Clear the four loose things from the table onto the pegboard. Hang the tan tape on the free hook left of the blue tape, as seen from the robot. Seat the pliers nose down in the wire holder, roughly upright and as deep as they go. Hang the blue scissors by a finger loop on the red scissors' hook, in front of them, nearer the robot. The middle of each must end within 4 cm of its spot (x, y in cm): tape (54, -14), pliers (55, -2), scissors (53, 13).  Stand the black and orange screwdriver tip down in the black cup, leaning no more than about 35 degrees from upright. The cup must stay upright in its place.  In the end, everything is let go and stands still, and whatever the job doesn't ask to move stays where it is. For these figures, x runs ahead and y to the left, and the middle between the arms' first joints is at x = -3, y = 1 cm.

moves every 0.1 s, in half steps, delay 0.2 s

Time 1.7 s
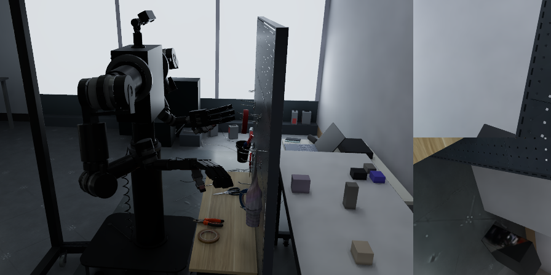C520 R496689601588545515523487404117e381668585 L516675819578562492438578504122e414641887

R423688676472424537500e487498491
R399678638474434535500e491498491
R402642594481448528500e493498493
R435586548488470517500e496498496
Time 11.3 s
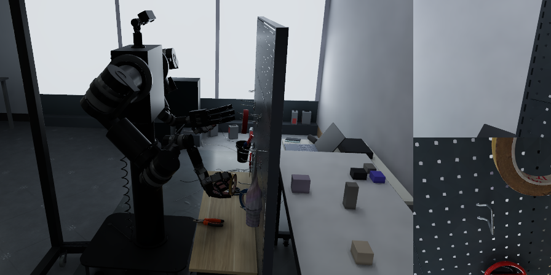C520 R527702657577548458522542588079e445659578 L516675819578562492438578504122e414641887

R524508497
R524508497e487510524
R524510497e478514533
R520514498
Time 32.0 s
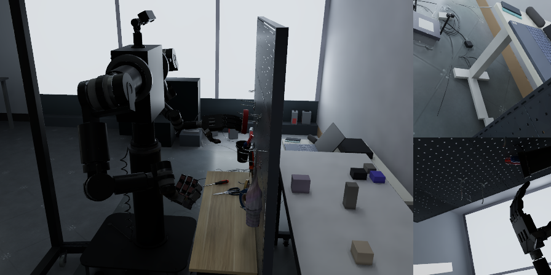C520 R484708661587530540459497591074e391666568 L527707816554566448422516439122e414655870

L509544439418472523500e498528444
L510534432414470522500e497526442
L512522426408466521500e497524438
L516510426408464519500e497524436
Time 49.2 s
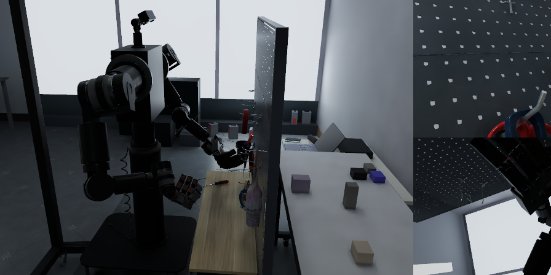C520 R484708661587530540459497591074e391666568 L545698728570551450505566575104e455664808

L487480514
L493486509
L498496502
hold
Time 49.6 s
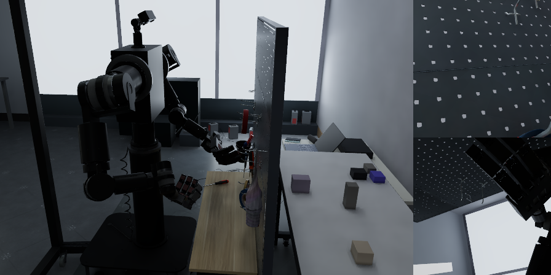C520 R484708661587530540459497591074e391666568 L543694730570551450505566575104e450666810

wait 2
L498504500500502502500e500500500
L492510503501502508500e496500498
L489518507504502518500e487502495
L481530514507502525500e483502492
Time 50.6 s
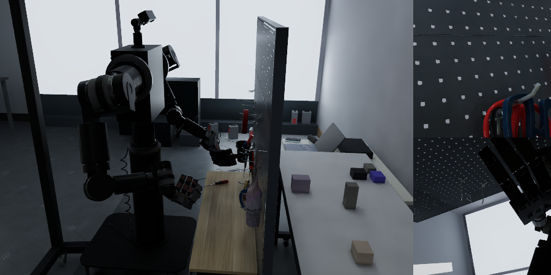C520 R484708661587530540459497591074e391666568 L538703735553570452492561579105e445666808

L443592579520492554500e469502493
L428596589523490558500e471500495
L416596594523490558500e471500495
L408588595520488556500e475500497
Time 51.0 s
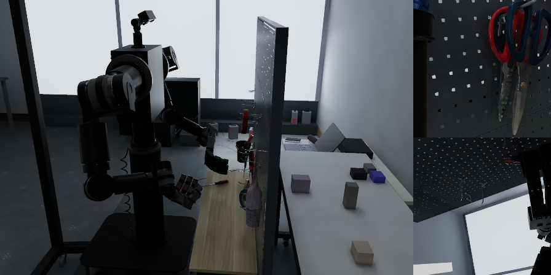C520 R484708661587530540459497591074e391666568 L523726753515594468464535586105e439666807

L407574587518486552500e476500499
L414558574515488545500e480500500
L432540556512492533500e486500500
L461522531506496517500e492500499
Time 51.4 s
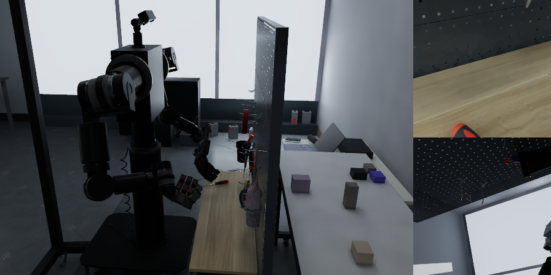C520 R484708661587530540459497591074e391666568 L505741770481596480449507586104e435666806

L487508512503498506500e498500500
hold
hold
hold
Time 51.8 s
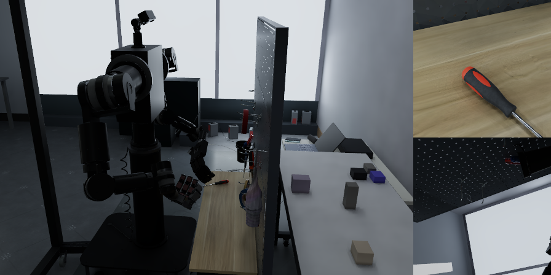C520 R484708661587530540459497591074e391666568 L498746776470594484446497584104e433666806

hold
L526508499500492498500e511498495
L578526497497472492500e535494486
L606536492497462488500e548490478
L579526489497472492500e538490482
L531508492498488498500e517496494
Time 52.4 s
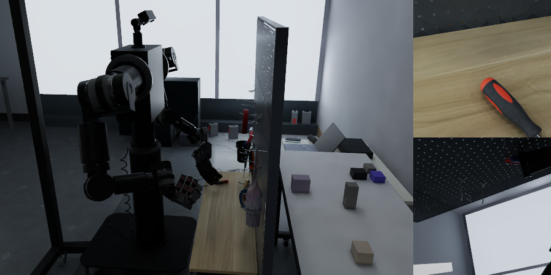C520 R484708661587530540459497591074e391666568 L509750776477595480435500576104e437666805

L506500497
hold
hold
hold
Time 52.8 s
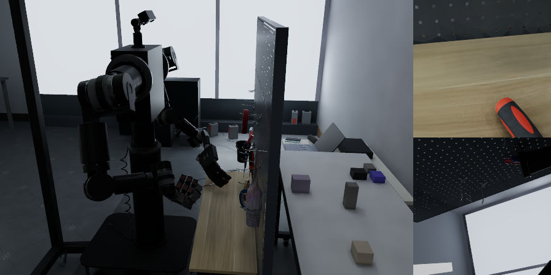C520 R484708661587530540459497591074e391666568 L516752775481595477428502570105e441664803

L512502499500502500485
L524504495500502500485
L516502496
L514506496500500500484
L522512496500502500484
L518506498
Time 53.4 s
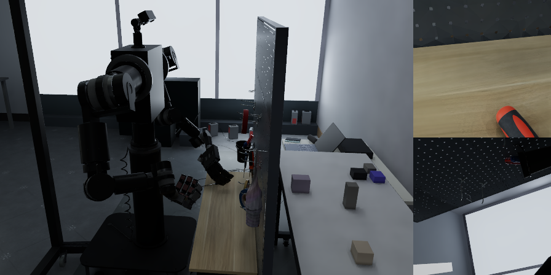C520 R484708661587530540459497591074e391666568 L520753774481595477429502570081e444664804

L516508496500500500485
L518516496500500500486
L518514496
L510516499
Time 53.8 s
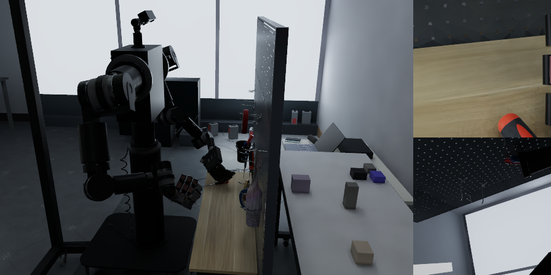C520 R484708661587530540459497591074e391666568 L523756773480595477429502571058e449664808

L502522500
L500516500
L500508500
L502510498500500500492
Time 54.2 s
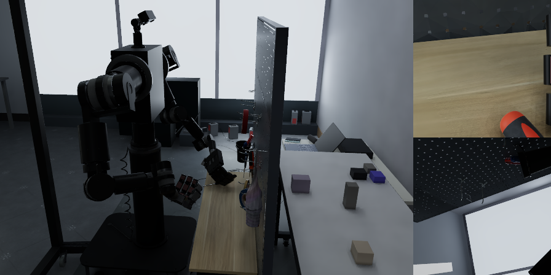C520 R484708661587530540459497591074e391666568 L525760772480595477429502571058e453663813

L504512496500500500492
L502510496500500500495
L502508496500500500494
L502502496504500504496
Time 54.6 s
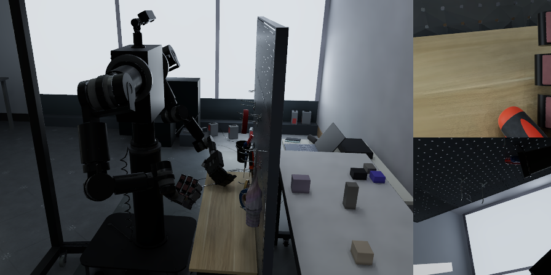C520 R484708661587530540459497591074e391666568 L525762772480595477429502571046e455663816

L502498496507500505495
L497500494498492504500
L494502499489484507500
L492502501485480508500
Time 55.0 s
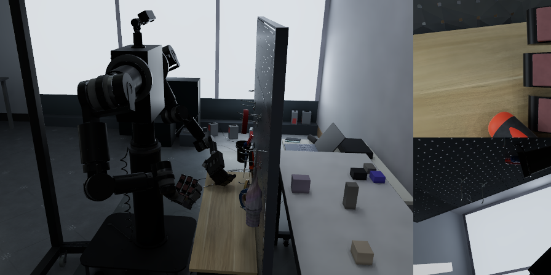C520 R484708661587530540459497591074e391666568 L526762771478595479428499570038e455663814

L494500503485480508500
L492502501487480510500
L492500501487480508500
L494502501492490503500
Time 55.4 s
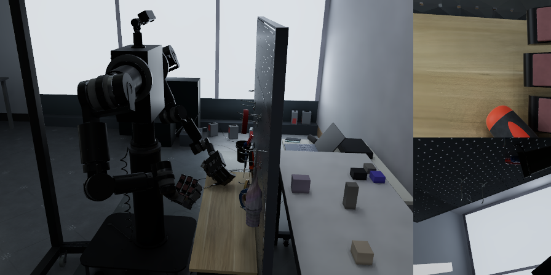C520 R484708661587530540459497591074e391666568 L524763771477591466419501559039e453663816

L498506502
L500504500500500500490
L502500498500500500490
L502500500500500500493
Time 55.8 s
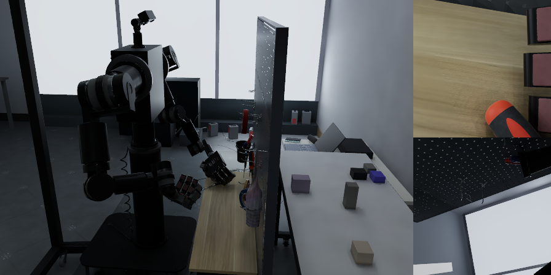C520 R484708661587530540459497591074e391666568 L523763771477589460415502553033e451664817

L502500500500500500492
L502498500
L500498500
L498494498
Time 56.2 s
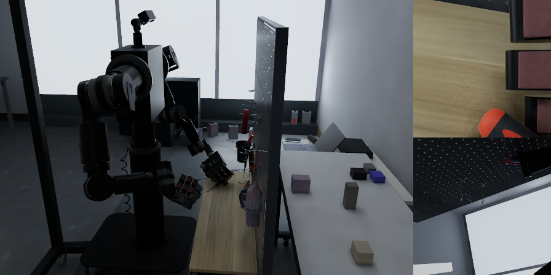C520 R484708661587530540459497591074e391666568 L524763771477589460415502553020e451664817

L500490500
L500482500
L500476500
L500474496
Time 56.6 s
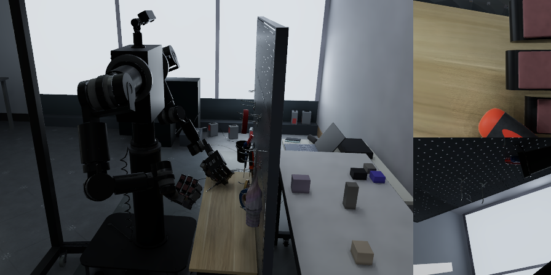C520 R484708661587530540459497591074e391666568 L524761771477589460415502553020e450664814

L500472498
L500482500
L500496498
L500498498
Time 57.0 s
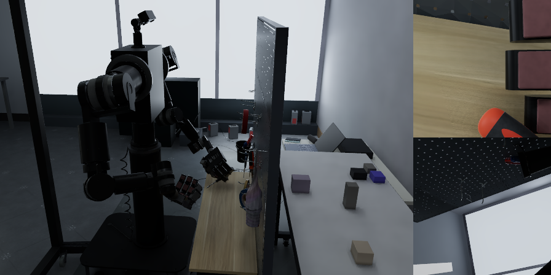C520 R484708661587530540459497591074e391666568 L524756771477589460415502553020e447664806

hold
hold
hold
L498492498498500496500e494500497
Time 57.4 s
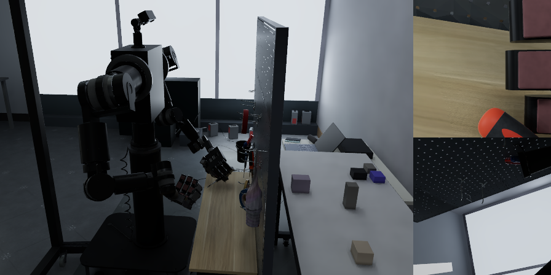C520 R484708661587530540459497591074e391666568 L524756771477589460415502553020e445664805

L491466493496504480500e472504485
L480430484494510462500e446504470
L469394471490514449500e429502460
L459358462485514437500e420498455
L449334456482514432500e418492453
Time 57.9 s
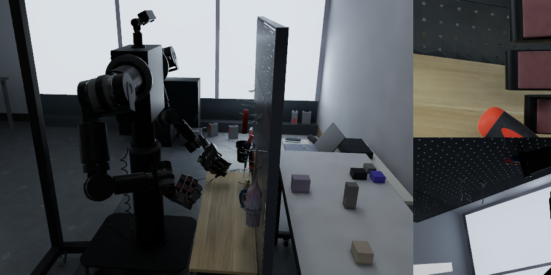C520 R484708661587530540459497591074e391666568 L520740767500590456424529558020e436664800

L441334456485514435500e425490458
L444358466486512449500e440488469
L462410480491508471500e464492482
L485468492497502490500e487496491
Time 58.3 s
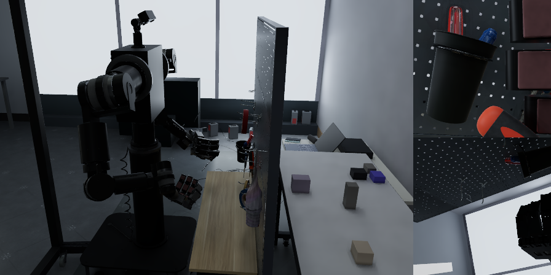C520 R484708661587530540459497591074e391666568 L511707760533576444450564558020e423663792

L498496498
hold
hold
hold
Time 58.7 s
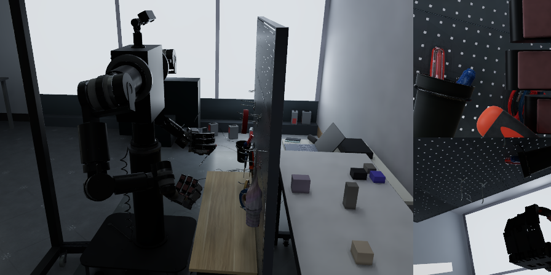C520 R484708661587530540459497591074e391666568 L507700758538572442457570557020e420662791

L514482498505506489500e513504507
L550440496520520462500e547512525
L582394497538536429500e590518548
L591366500552548410500e624512566
L583362505559552401500e644500576
L566376513562550404500e644484580
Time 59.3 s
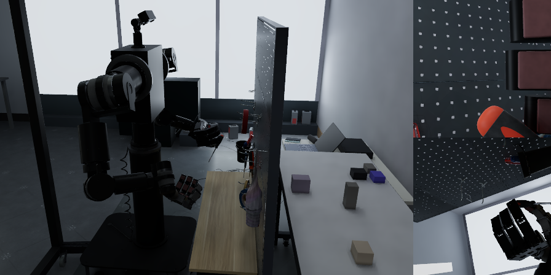C520 R484708661587530540459497591074e391666568 L519683757554565446499564577020e433664798

L547400521559544419500e629472576
L531430527549534438500e600470563
L520462520530520464500e561476537
L509486509511506489500e524490513
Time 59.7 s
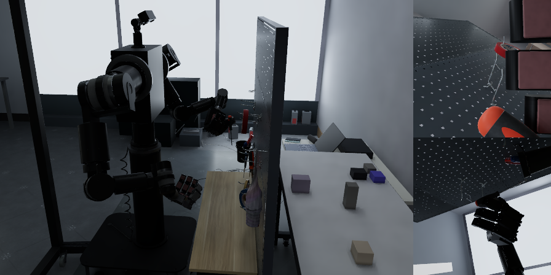C520 R484708661587530540459497591074e391666568 L531659760572544447556507582020e460662813

L502496502
hold
hold
hold
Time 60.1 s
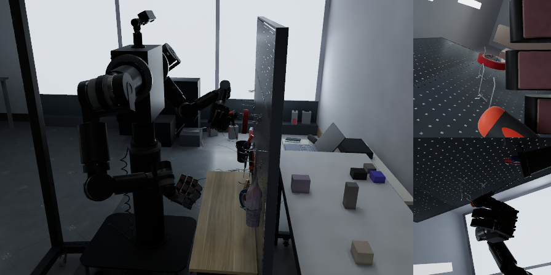C520 R484708661587530540459497591074e391666568 L533655762574542447561493579020e467659817

L504504496499500506500
L509506493496498515500
L518508496497498508500
L522512498
L512508499e506498521
L508512501e501500524
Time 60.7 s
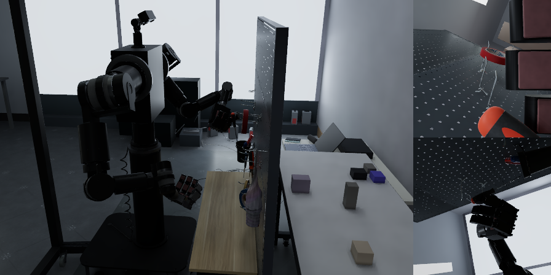C520 R484708661587530540459497591074e391666568 L536657761572545447560498580020e469658817

L511524505
L506514503
L504516502
L506524501
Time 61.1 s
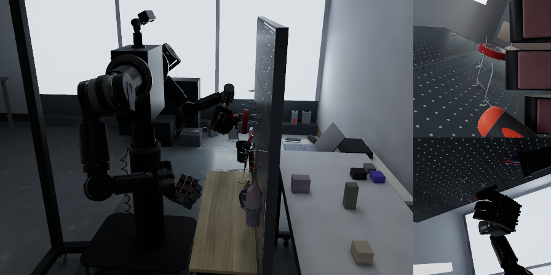C520 R484708661587530540459497591074e391666568 L538660761572545447560498580020e469658820

L504516502
L502516504
L504524504e496502519
L504518502e498502516
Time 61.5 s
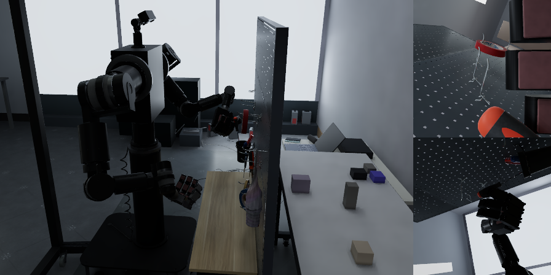C520 R484708661587530540459497591074e391666568 L539664761572545447560498580020e468658821

L502518504
L504524504
L502518502
L502518502
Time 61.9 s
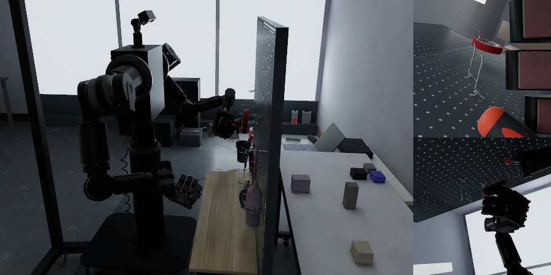C520 R484708661587530540459497591074e391666568 L540668762572545447560498580020e468659823

L504524504
L504516502
L504516502
L504524504
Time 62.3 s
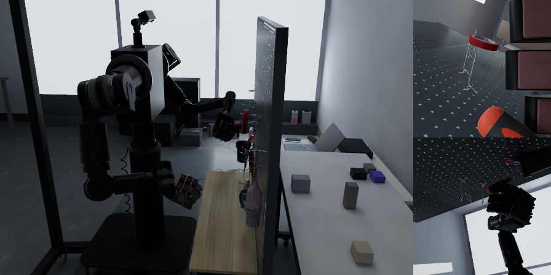C520 R484708661587530540459497591074e391666568 L541673763572545447560498580020e467659824

L502516502
L502516502
L506524503
L504518504
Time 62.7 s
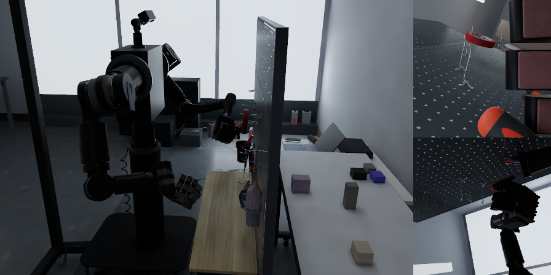C520 R484708661587530540459497591074e391666568 L542676763572545447560498580020e467659825

L502518502
L504524502
L504516502
L502506502500500500517
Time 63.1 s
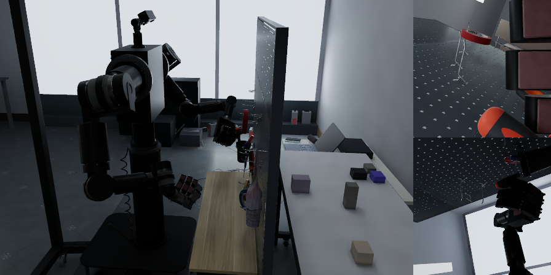C520 R484708661587530540459497591074e391666568 L543681764572545447560498580020e467659825

L500502502500500500517
L502498504500500500523
L502496504500500500519
L502498504500500500505
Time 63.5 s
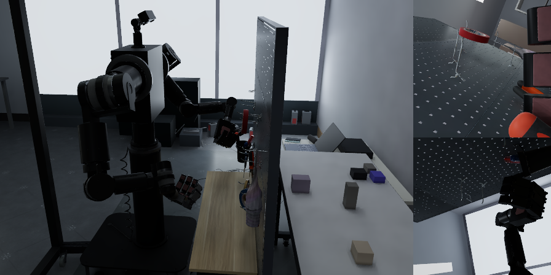C520 R484708661587530540459497591074e391666568 L543683764572545447560498580044e467659826

L502498504
L500492502
L498484500
L498478500
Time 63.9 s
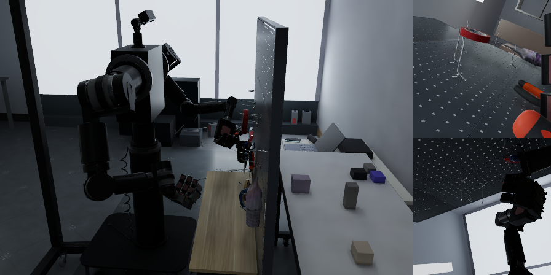C520 R484708661587530540459497591074e391666568 L544682765572545447560498580055e468659826

L496476502
L496474502
L496474500
L498484500
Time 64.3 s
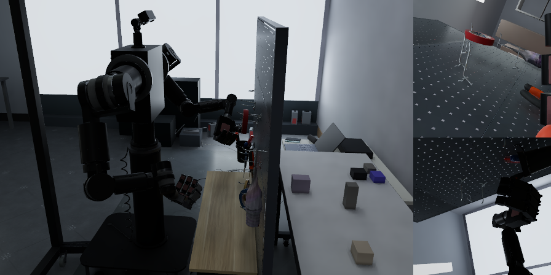C520 R484708661587530540459497591074e391666568 L543677765572545447560498580055e468658826

L498484500
L496476502
L496480502
L498492500
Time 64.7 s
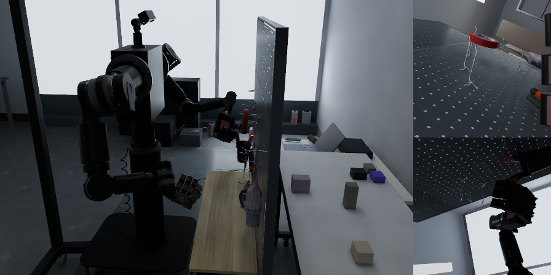C520 R484708661587530540459497591074e391666568 L542673765572545447560498580055e468658826

hold
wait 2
L461490514503516492500e492502519
L384478539511544475500e472508552
L370484545513546472500e464510556
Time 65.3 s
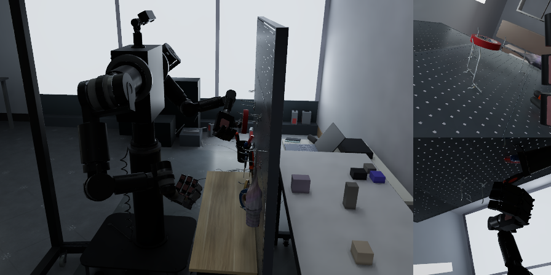C520 R484708661587530540459497591074e391666568 L540670766571544445563497578055e468658827

L438498523507520489500e481504528
L491500505
hold
hold
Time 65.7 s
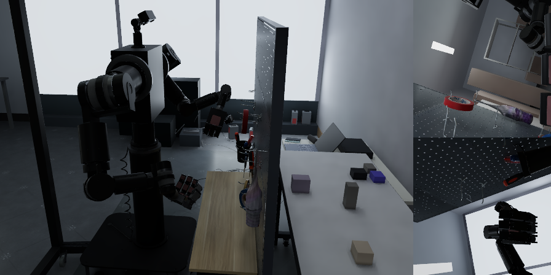C520 R484708661587530540459497591074e391666568 L521667772562539432578484561055e463660835

hold
hold
hold
hold
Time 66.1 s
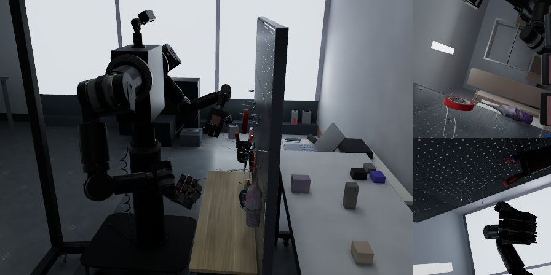C520 R484708661587530540459497591074e391666568 L521667772562539432578484561055e463660835

hold
hold
hold
hold
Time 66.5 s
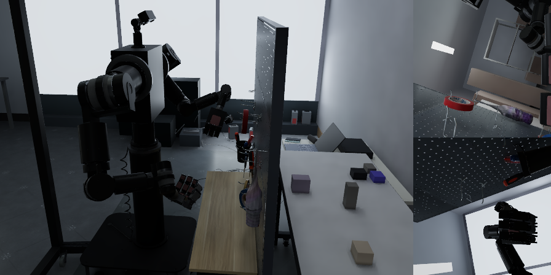C520 R484708661587530540459497591074e391666568 L521667772562539432578484561055e463660835

hold
hold
hold
hold
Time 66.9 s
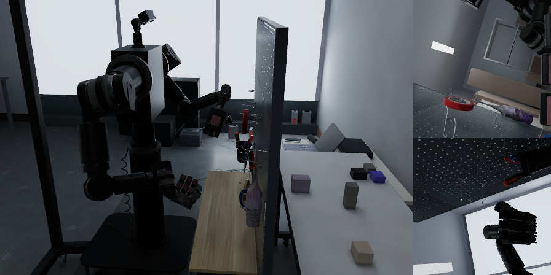C520 R484708661587530540459497591074e391666568 L521667772562539432578484561055e463660835

done
